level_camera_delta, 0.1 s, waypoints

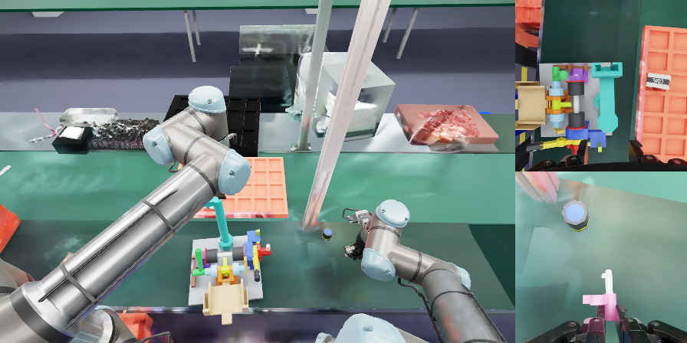R 340 890 430, -1 99 10, 98 -1 19, 15. L -106 633 515, 1 100 1, -7 -1 100, 48. Camera 974, 0 73 68, 100 0 0

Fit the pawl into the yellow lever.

R485496496500489501485 L500500500500499500499
